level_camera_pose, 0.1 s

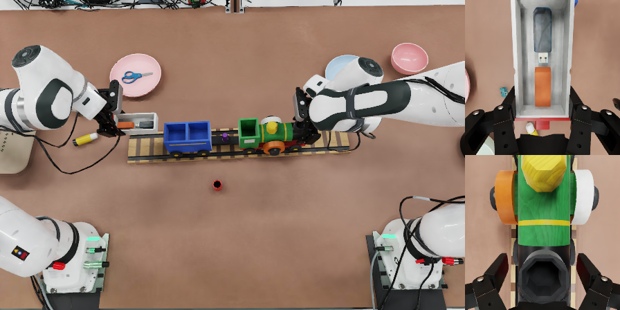R 210 947 453, -33 94 -3, -6 1 100, 83. L -357 872 442, 25 97 1, 4 0 -100, 61. Camera 1035, -1 93 36, 100 1 0
R553737363467594497494501600083 L411718360525597501504500400061

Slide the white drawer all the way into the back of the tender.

R552738363466594498494500600083 L407726358526596502505500400021
